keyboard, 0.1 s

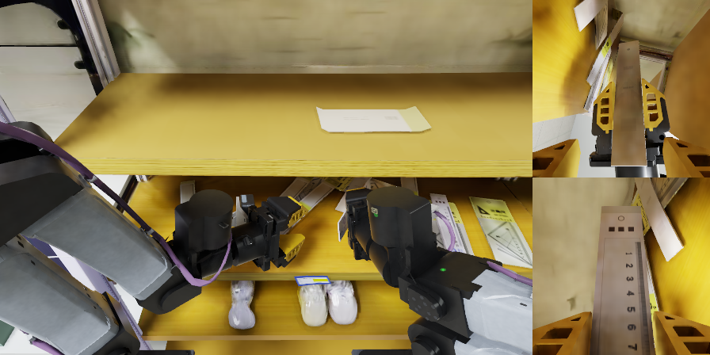R 162 423 404, -7 35 93, 15 93 -34, 34. L 53 413 355, 84 19 51, 5 -96 27, 49. Camera 526, -1 65 76, 100 1 0

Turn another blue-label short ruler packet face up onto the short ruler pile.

R> d12 w1 q1 l4 x10 L> a1 f2 w1 i3 j3 x1
